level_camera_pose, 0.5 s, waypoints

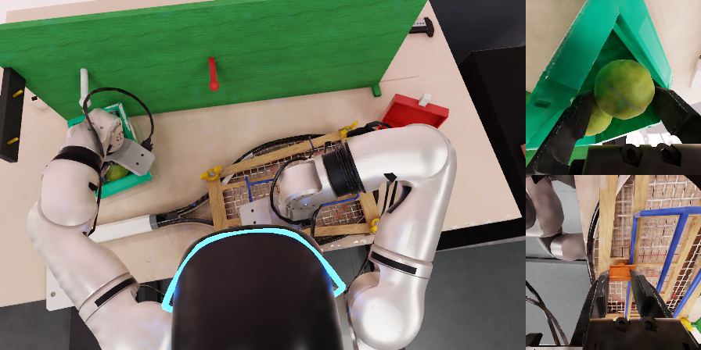R 54 620 113, 0 100 0, -20 0 98, 28. L -324 650 237, -30 95 -5, -31 -15 -94, 71. Camera 692, 0 95 31, 100 0 0
R514655278500600500480500598028 L419663309470595495469485406071

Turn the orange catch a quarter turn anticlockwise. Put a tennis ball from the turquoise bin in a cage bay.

R514655278500600500472500596018 L419663309469595495469485406049
